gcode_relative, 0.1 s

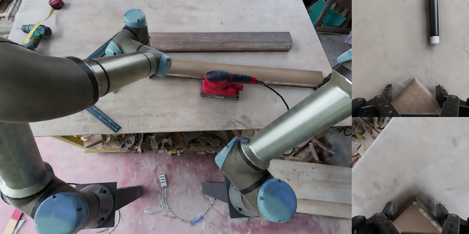R 486 -790 11, 0 0 -100, -60 80 0, 70. L 608 98 12, 0 1 -100, 79 61 1, 69. Camera 70 -2 758, 35 -4 -94, -6 -100 2

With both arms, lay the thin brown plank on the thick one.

T1 G91 G1 X-0.2 Y0.1 Z2.8 A0.0 B0.0 C0.0 S69.6
T2 G91 G1 X0.0 Y0.0 Z3.1 A0.0 B0.0 C0.0 S69.6
